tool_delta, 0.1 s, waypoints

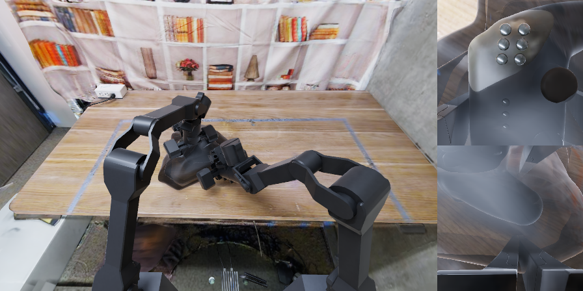R -24 586 462, -48 59 65, 81 1 58, 0. L -112 573 521, -13 97 21, 86 1 51, 76. Camera 612, -1 72 69, 100 2 0

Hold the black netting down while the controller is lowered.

R492500501500496500500 L497500512500500500459
